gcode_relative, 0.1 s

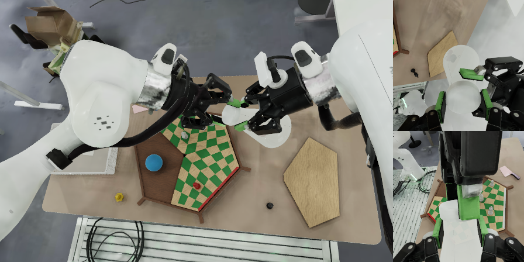R 525 -182 321, -17 85 -51, 98 12 -13, 48. L 526 -161 343, 0 -73 -68, 47 -60 65, 52. Camera 296 -200 853, 33 21 -92, 8 -98 -19

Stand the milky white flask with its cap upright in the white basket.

T1 G91 G1 X0.0 Y0.0 Z0.0 A0.0 B0.0 C0.0 S7.9
T2 G91 G1 X0.0 Y1.1 Z1.3 A0.2 B5.1 C4.6 S12.1
